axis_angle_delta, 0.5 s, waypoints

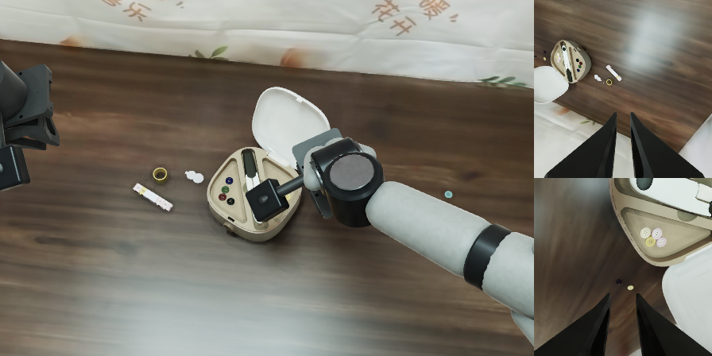R 493 -10 73, 15 -7 -99, 86 51 9, 28. L 449 334 232, 1 -29 -96, -28 92 -28, 14. Camera 21 21 1118, 42 5 -91, 12 -99 0

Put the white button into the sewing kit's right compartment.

right position: 0.9 -13.5 -1.8; rotation: 0.46 0.88 -0.12 9.0; gripper: 2.9
left position: 0.0 0.0 0.0; gripper: 1.5
